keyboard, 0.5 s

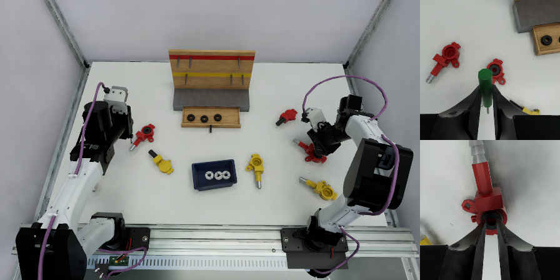R 380 891 468, -25 93 28, 74 -1 68, 14. L -259 763 506, 14 47 87, 99 1 -16, 15. Camera 938, 0 87 50, 100 0 0

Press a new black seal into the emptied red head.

R> a2 f4 w2 k12 q12 l11 x1 L> x15
